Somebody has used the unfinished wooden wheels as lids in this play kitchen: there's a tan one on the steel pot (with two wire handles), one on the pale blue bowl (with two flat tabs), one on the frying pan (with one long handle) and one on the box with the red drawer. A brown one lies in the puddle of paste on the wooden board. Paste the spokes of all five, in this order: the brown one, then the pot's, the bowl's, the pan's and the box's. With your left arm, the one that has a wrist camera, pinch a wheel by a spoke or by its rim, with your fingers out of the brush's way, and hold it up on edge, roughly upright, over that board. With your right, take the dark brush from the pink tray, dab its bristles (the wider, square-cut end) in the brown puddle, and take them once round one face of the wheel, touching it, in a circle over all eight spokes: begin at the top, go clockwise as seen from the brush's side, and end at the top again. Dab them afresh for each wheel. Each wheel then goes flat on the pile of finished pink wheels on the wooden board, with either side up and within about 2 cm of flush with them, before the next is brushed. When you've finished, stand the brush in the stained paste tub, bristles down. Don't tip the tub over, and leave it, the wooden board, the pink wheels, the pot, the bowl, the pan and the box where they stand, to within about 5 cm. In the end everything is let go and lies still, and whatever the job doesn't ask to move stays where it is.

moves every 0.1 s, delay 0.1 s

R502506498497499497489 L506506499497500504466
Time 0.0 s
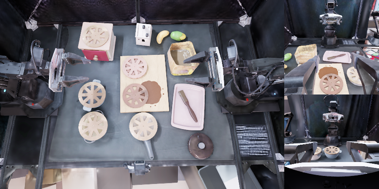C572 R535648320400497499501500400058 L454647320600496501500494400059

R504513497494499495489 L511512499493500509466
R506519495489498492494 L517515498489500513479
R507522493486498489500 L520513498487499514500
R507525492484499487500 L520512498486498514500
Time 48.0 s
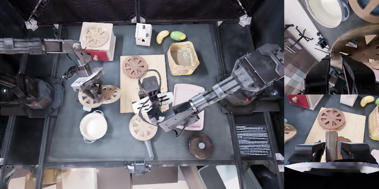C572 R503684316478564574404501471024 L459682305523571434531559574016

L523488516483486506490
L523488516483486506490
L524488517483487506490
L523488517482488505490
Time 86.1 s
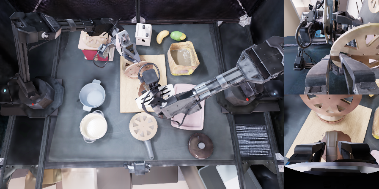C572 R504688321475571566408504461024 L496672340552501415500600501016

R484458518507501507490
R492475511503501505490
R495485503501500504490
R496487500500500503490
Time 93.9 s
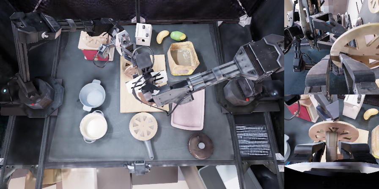C572 R497678333476565572405500468024 L496672339552501415499600501016

R513499504500501498490
R515501504501501498490
R515503505501501497490
R514505504501501496490
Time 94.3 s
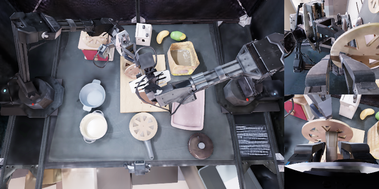C572 R502679334479565573405504469024 L496672339552501415500600501016

R513507504500501496490
R511510503501501496490
R509512503501501496490
R505513503501501496490
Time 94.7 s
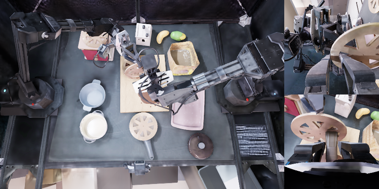C572 R505683335482565574405508469024 L496672339552501415500600501016

R502516502501501495490
R499518500500501495490
R497517499500501496490
R493515499
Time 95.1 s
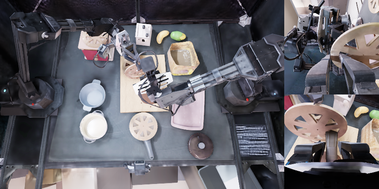C572 R505688335485565575406514470024 L496672339552501415500600501016

R489513498500500498490
R486510497
R484508496
R483505496499501502490
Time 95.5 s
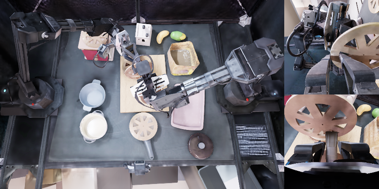C572 R502692335487565575406516470024 L496672339552501415499600501016

R481503495499501503490
R482500496499501503490
R481498495499500504490
R482494496499500505490
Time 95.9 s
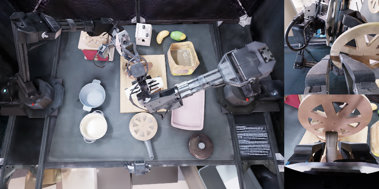C572 R496693333485565575406513470024 L496672339552501415499600501016

R483492496498500505490
R484489496498501506490
R486487496498501506490
R489485496498501505490
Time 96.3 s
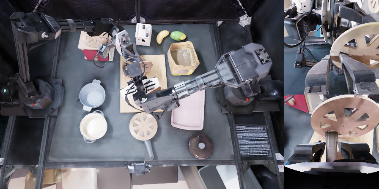C572 R492690332481565573405507470024 L496672340552501415500600501016

R491484498499500505490
R494483498499500505490
R496480499499500505490
R498475500498500506490
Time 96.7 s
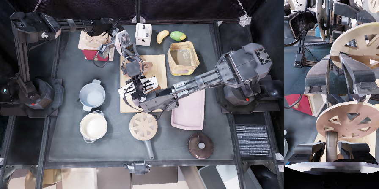C572 R490688331480565573405505470024 L496672340553501415500600501016

R501473500498500506490
R505475501499500505490
R508479503499500504490
R512483503
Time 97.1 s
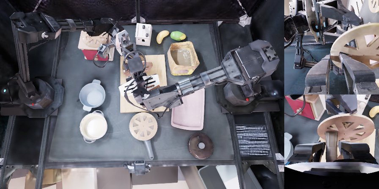C572 R491681331477565572405500470024 L496671340553501415500600500016

R513485504
R510489503
R509492503
R508493503500501500490
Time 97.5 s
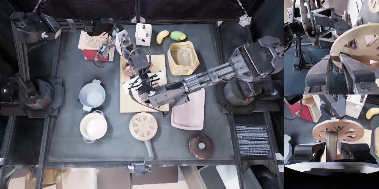C572 R495679332476565572405499469024 L496672340553501415500600501016

R509494503
R509494503
R509495504
R509496504500501499490
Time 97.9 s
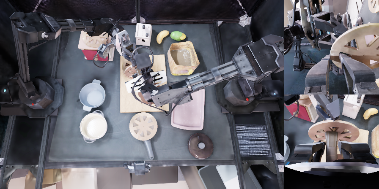C572 R497678333477565572405500469024 L496672340553501415499600501016

R506496503
R504496503
R502496502
R503496502
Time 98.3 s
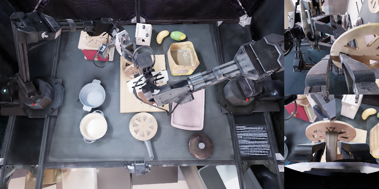C572 R498678333477565572405500470024 L496672340552501415499600501016

R502496502
R502496502
R501496502
R501497502
R500498502
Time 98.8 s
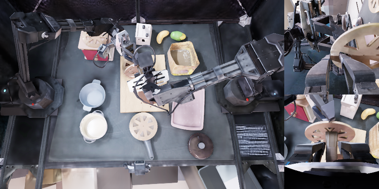C572 R499678333478566572405500470024 L496672340553501415500600501016

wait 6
R501499497
R502499492
R513503482500499500490 L498503505505500502490
R523507473 L497505511510499503490
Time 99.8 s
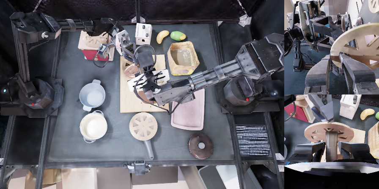C572 R500677334479565573404500472024 L496672339552503415498600502016

R519508474499497500490 L498502512509498502490
R523511475499497500490 L499503513510498503490
R531514478499500500490 L498506514513498504490
R533515478 L498507514514498504490
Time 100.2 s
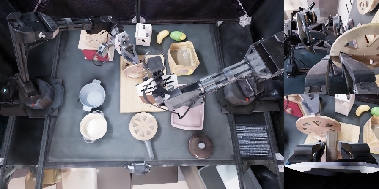C572 R509679329478565573404499472024 L495675340550516415493599514016

R535517477499499498490 L498508514515498504490
R537518478500499497490 L499508512516499504490
R536518481500498497490 L499507511515499504490
R523513484500498497490 L500508509517500504490
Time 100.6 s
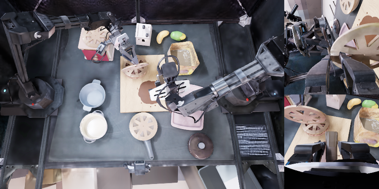C572 R521683325479565573404499473024 L493679342548534419486594531016

R512509488 L499511507520501505490
R505508491 L500511506522502505490
R503507491 L500511506523502504490
R503506491 L500511506523503503490
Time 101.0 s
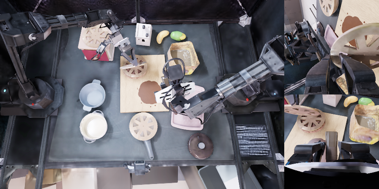C572 R524683325479565573404500473024 L492684343542556429480582553016

R503507491 L500511506523503503490
R502506493 L501510506523503502490
R501504496 L501511507524503502490
R501504498 L501512506524504502490
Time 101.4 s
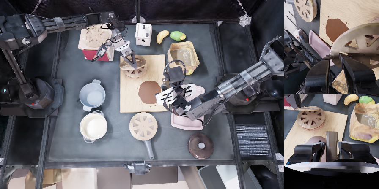C572 R524684323479566572404501472024 L491689344535576445480563575016

R500503499 L500512506523505501490
L499514506523505501490
L497516506522506502490
L498517506522507501490
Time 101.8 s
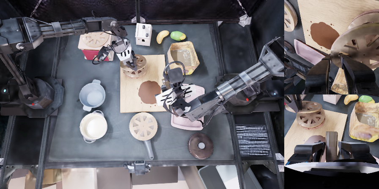C572 R524685322480566572404501472024 L491693344529589466484540590016

L498518505522507501490
L498520505522508501490
L498522505522509501490
L499515505514506500490
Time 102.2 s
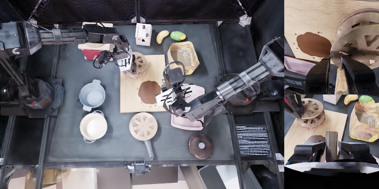C572 R524685322480566572404501472024 L491700344524596487493515599016

L500513506508504500490
L499514507505502500490
L499517506504501501490
L499517505503501501490
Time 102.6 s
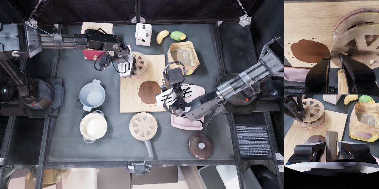C572 R524685322480566572404501472024 L491703345525597494497507600016

L499517503
L498517504502501502490
L499516504502501502490
L499516504
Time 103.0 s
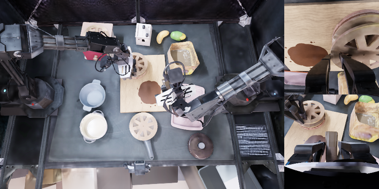C572 R524685322480566572404501472024 L491706344524597495498505600016

L498514503502501501490
L498511503
L499509504
L499508504
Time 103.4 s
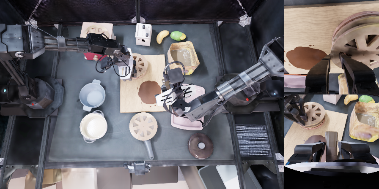C572 R524685322480566572404501472024 L491707344524597496499504600016

L498508504
L499506504
L499504503
L499502502
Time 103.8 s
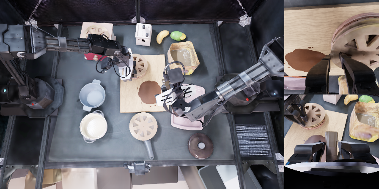C572 R524685322480566572404501472024 L491709345523597497499504600016

hold
L500500502
L500500502
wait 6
L500501499500500500514
